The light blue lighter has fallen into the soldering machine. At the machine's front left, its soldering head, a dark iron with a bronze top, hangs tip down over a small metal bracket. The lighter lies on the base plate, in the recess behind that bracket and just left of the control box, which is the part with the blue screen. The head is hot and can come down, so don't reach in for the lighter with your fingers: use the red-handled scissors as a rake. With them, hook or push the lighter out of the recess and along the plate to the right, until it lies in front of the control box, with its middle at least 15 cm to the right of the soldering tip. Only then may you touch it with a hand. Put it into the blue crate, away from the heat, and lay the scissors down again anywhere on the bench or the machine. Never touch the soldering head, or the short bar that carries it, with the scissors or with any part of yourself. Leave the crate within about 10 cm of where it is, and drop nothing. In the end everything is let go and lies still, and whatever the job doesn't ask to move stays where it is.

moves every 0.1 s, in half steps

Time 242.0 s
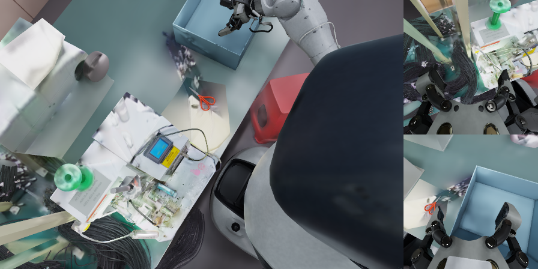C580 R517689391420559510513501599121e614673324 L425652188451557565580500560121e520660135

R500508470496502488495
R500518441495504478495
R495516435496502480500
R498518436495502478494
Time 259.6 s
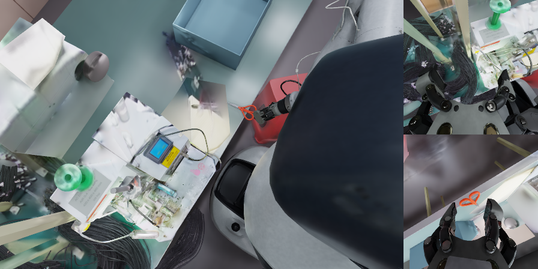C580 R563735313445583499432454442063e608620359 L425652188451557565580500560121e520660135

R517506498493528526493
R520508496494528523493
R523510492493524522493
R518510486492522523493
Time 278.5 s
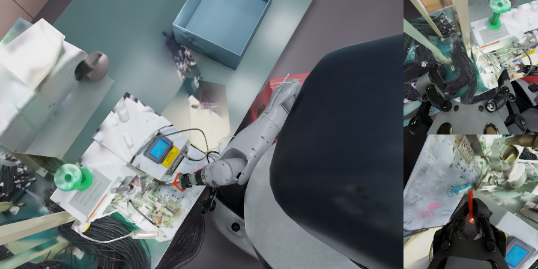C580 R483722243436575484427434485008e576680311 L425652188451557565580500560121e520660135

R515506503503494496493
R515508503503496496493
R518506504502496495493
R522506504502496495493
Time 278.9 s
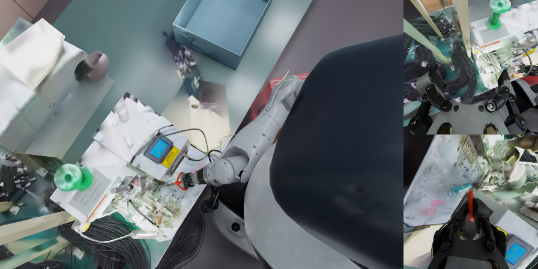C580 R485721244437576484426435482008e576679314 L425652188451557565580500560121e520660135

R522506504502496495493e493488524
R517508502502496495493e485488524
R508510502
R507510501
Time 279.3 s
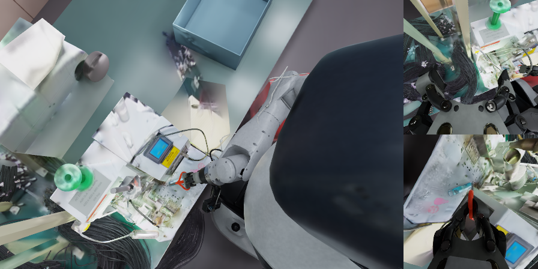C580 R486721244438577483426436481008e575678317 L425652188451557565580500560121e520660135

R507510501
R507510501
R507510501
R507510501
R505508502
R505506502
R503506501
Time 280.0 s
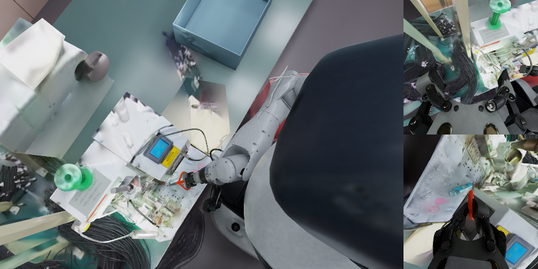C580 R487722244439577483425436481008e574678317 L425652188451557565580500560121e520660135

R503506501
R503504501
R503504501
R503504501
R503504501
R503504501
R503504501
R503504501
R502504499
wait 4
R497502499501500497493
R493502499502498495493
R487500500502498495492
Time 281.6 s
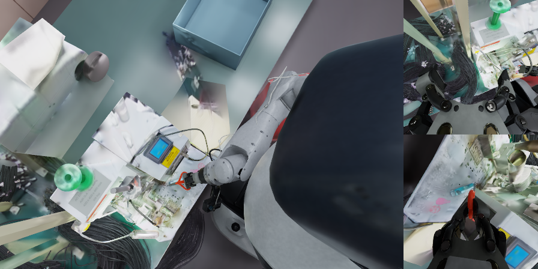C580 R486722244441579483424439479009e573677317 L425652188451557565580500560121e520660135

R484498499502498495492e464486505
R498498505500498496492e473482521
R511498512502494499492
R522498516503494501492
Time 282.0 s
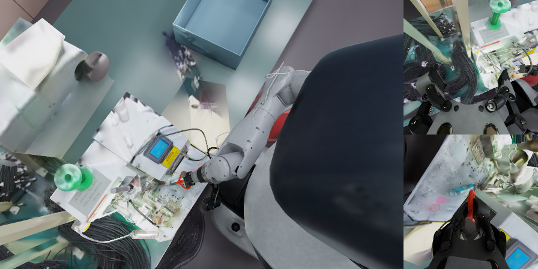C580 R487722245444581482423441477009e570675320 L425652188451557565580500560121e520660135

R525498516502494499492
R525498516500494500492e501480536
R523498517500494500492e498476539
R522498516503494501492
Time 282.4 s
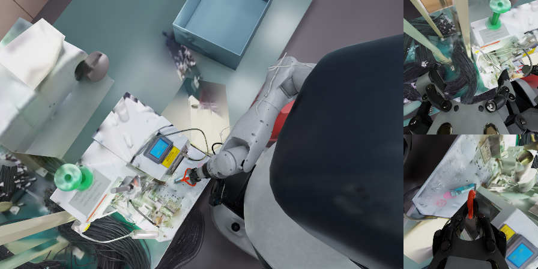C580 R492723248445581479423442473010e571672326 L425652188451557565580500560121e520660135

R517496511
R514498509500496500492
R507498505e493484517
R510498506e490484519
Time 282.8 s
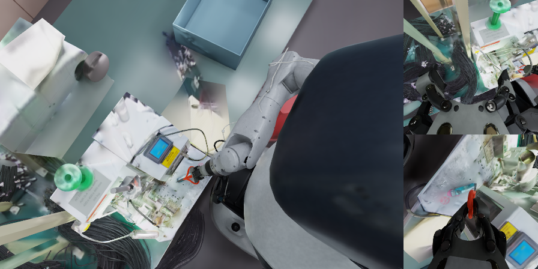C580 R494722249446581478424442472010e572670329 L425652188451557565580500560121e520660135

R513496507503496501492
R514498509
R513498507
R506498503
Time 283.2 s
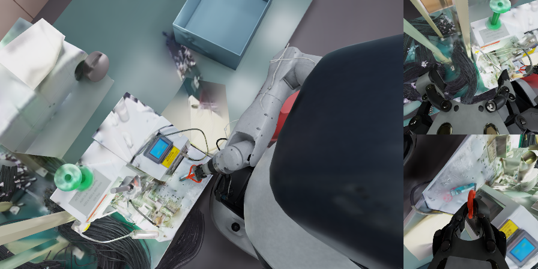C580 R497722251446582478424442470010e572668332 L425652188451557565580500560121e520660135

Re497494506
Re494494506
hold
hold
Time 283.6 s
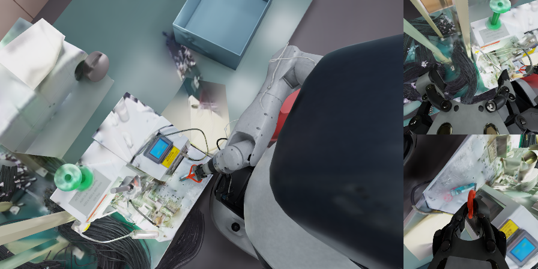C580 R497722251446582478424442470010e571668332 L425652188451557565580500560121e520660135

hold
hold
R487492493
R473486487
R477470492496496502492
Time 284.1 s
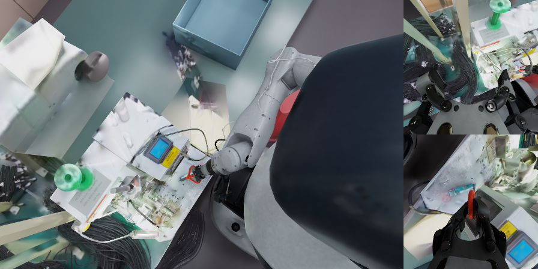C580 R495721250447582478424443470009e570667332 L425652188451557565580500560121e520660135

R490454498496494505492
R510458510496490509493
R521466518493484513493e517456554
R539486531491478514494e540442572
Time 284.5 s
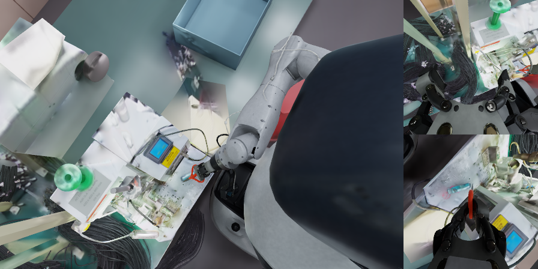C580 R499716251446578469430438465008e573662339 L425652188451557565580500560121e520660135

R548494543492474515494
R534500534496486509494
R534500534497486511494
R544496531491478516494
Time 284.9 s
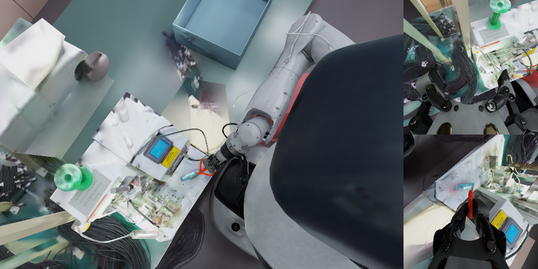C580 R509716257445571456442430459008e583652349 L425652188451557565580500560121e520660135

R543504538494482510494
R540506542496486509494
R544500540491484514494
R547504541492486511494
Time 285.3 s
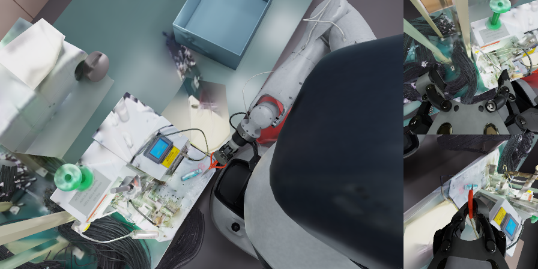C580 R519718265446564445452424457008e596643354 L425652188451557565580500560121e520660135

R543508547494490510494
R545506551492492511494
R547510554492494511494
R545510555492498511494
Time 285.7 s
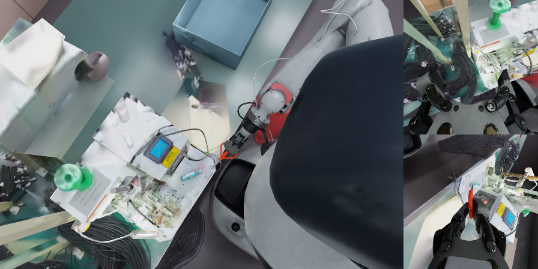C580 R529719274445556438461417460008e607636356 L425652188451557565580500560121e520660135

R548510556491500509494
R542510550493502508494
R536514551495512507494
R537512553493520508494
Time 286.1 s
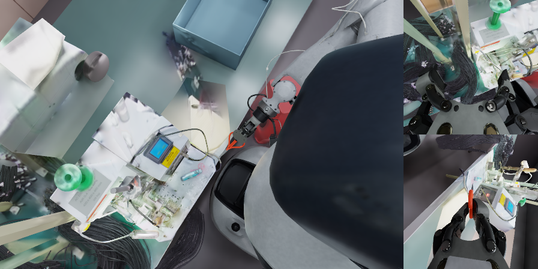C580 R537721285438549439464413467008e615631355 L425652188451557565580500560121e520660135

R534516555494526506494
R528516553495532503494
R523514547494536506494
R523514544494536506494
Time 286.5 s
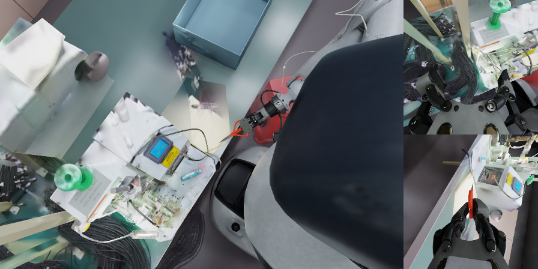C580 R542724296424545453461411479008e619630353 L425652188451557565580500560121e520660135

R524514537496534505494
R520512533495534507494
R516512526497532511494
R516514521498532513494e501542486
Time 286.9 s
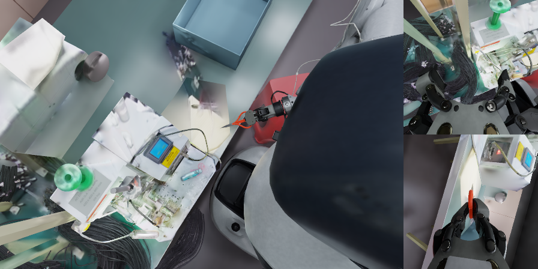C580 R547728306411539478462408492008e619635352 L425652188451557565580500560121e520660135

R513512516499532514494e503548480
R512514514499532514494
R510514510497532515494
R508512511499534516494
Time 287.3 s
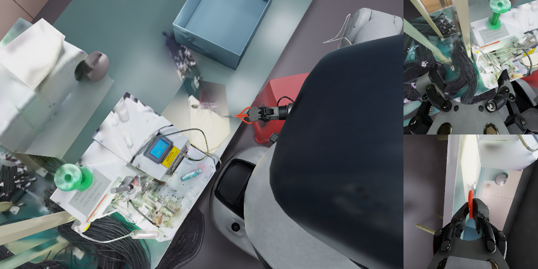C580 R551731312405530503470405500008e619645347 L425652188451557565580500560121e520660135

R508512511499532516494
R508512511498532517494
R505514513499532514494e523552449
R503518510499530514494e562542424
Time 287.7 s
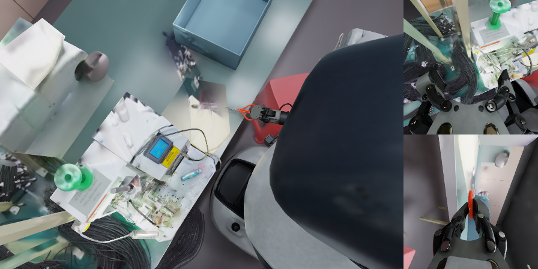C580 R553734315405520525481402505008e622655339 L425652188451557565580500560121e520660135

R504520512499524512494
R510522510499518507494
R503518505498512505494
R498508501500506504494
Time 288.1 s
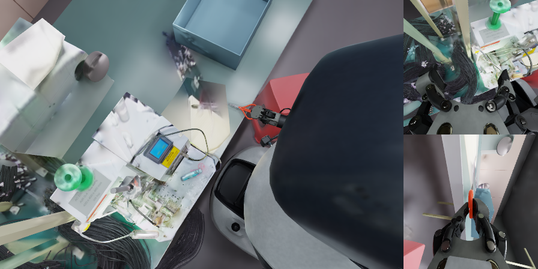C580 R555739317408517535485401507008e631660327 L425652188451557565580500560121e520660135

R493504499
R494506501
R492510502498502505494
R493510504498504505494e547508423
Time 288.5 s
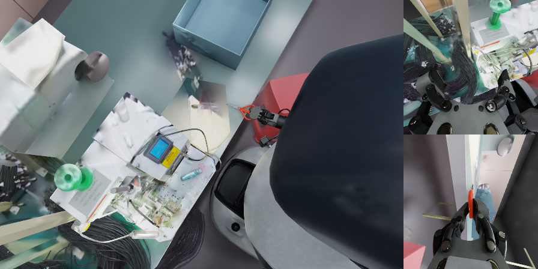C580 R554741317407516534485401506008e634662321 L425652188451557565580500560121e520660135

R497510504498504505494e549508408
R508506507499508503493
R509504509500506500493e504500491
R504502507e492500515
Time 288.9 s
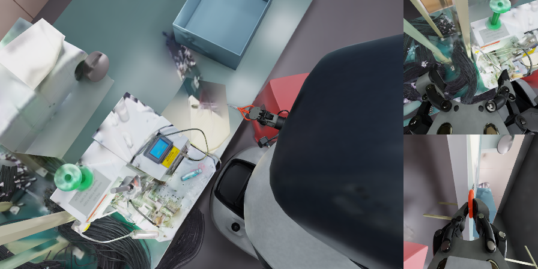C580 R554742317408515536486401507008e640662310 L425652188451557565580500560121e520660135

hold
R496498502
Re495502507
Re493500513
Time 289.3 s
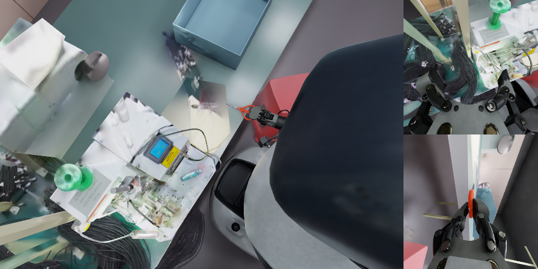C580 R554742317408515536486401507008e640662309 L425652188451557565580500560121e520660135

Re493500513
Re493500513
R497500504500500500514
R497502504500500500505
R499502503501500502526e507502471
R500500500499500503521e511502465
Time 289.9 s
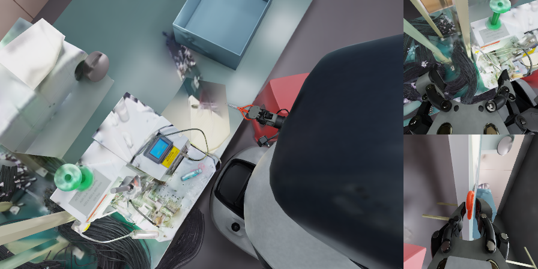C580 R554743318408515536486401507027e641663305 L425652188451557565580500560121e520660135

R529500491498504501515
R544498481
R547502486
R549502494500508500488e486498337
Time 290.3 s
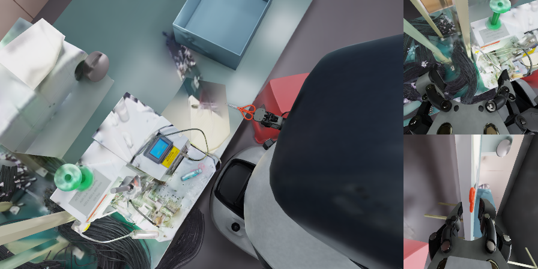C580 R559742314407515533486401507034e645662284 L425652188451557565580500560121e520660135

R551500493500508500488
R535500502500510500475
R509500509500508500481e477506456
R481496510501500502490e479510477
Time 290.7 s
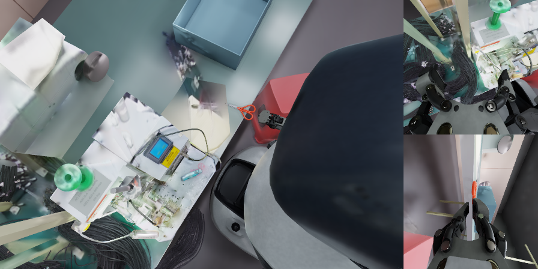C580 R564743314408516536486401508006e640662267 L425652188451557565580500560121e520660135

R470496516
R473494512
R477494508
R479496507
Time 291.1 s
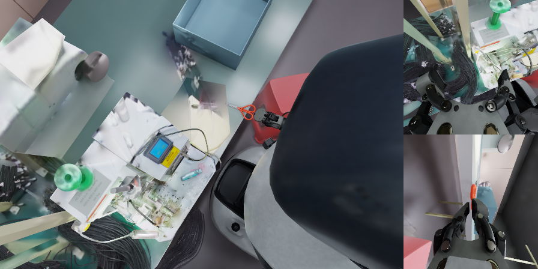C580 R559743316408516536487401508005e637664266 L425652188451557565580500560121e520660135

R480494509
R483494507
R488496504e490504490
R488496504e489504488
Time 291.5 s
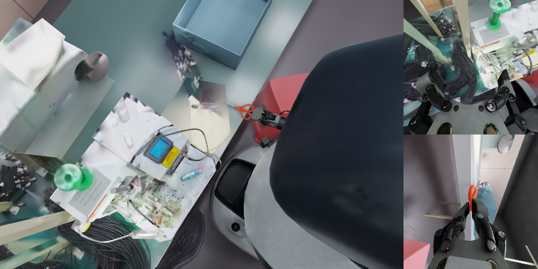C580 R557743317408515536487401508005e636665265 L425652188451557565580500560121e520660135

R486496507
R483494507
R488494504
R496496500
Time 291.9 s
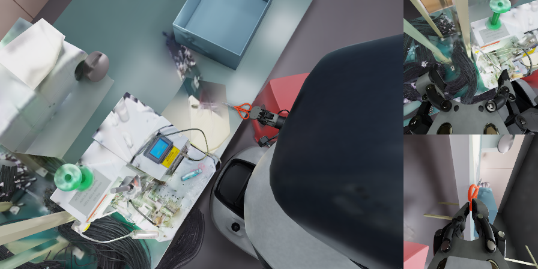C580 R555743318408515537487401508005e634666264 L425652188451557565580500560121e520660135

hold
hold
hold
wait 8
R510488493509490491500
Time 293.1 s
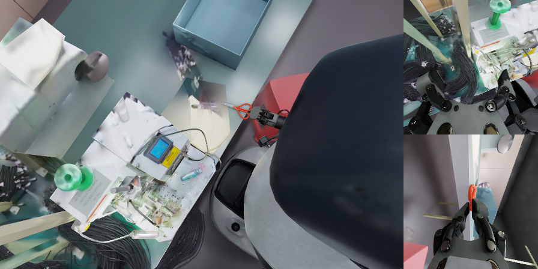C580 R554742317408515535486401506005e636665265 L425652188451557565580500560121e520660135

R520476487516478483500
R522468491515472481505
R512480493511484487505
R503480485508480485500e585422783
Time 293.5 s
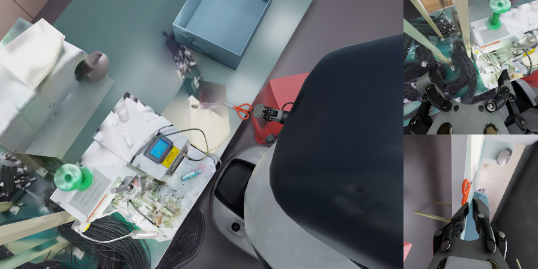C580 R557737318406521527477403496008e645658278 L425652188451557565580500560121e520660135

R501492472505480484500e526434826
R508496473504482486500e471450796
R524504476508486489500e455464710
R525496482516478483500e419456701
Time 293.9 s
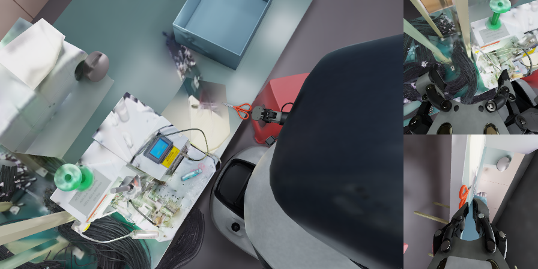C580 R556736314406526522471404493008e644651319 L425652188451557565580500560121e520660135

R505482479523468479500e405452666
R486470482525466480506e427448618
R487470489525466478506e461438575
R484476491521470480508
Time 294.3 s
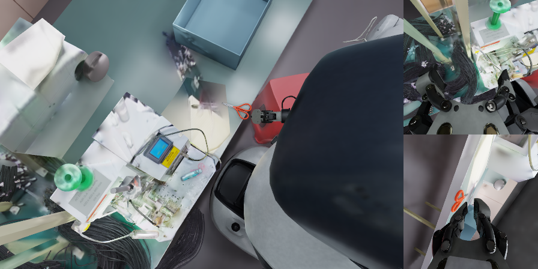C580 R554732309408539505461413470014e632642341 L425652188451557565580500560121e520660135

R484486488518472479505
R482490487517474480507
R481492490517474482505
R480494488519474481507
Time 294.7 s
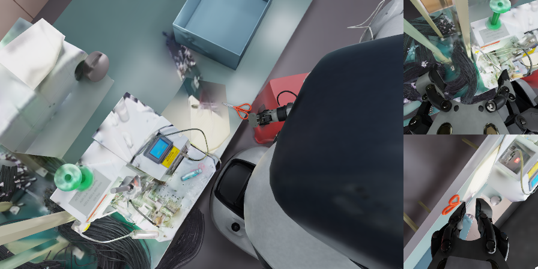C580 R551731306416553493456425451022e630634346 L425652188451557565580500560121e520660135

R480494488519474481505
R479492486517474482506
R480492488517474482500
R478492484517474482507
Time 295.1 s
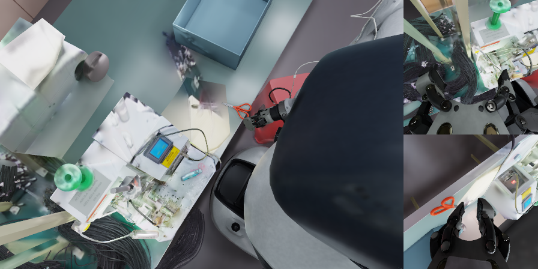C580 R548731302427567485457439434029e628630349 L425652188451557565580500560121e520660135

R478494484517474482505
R470492482517478480506
R465492480516482478500
R462494462509490475500
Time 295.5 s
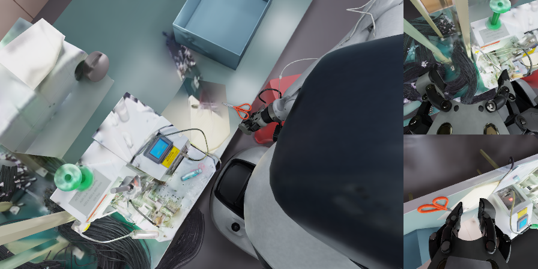C580 R544731298444582485457456421035e622632351 L425652188451557565580500560121e520660135

R461496453506496472500
R456494442503500471500
R455496440504502469500
R451496433501502468500e323542521
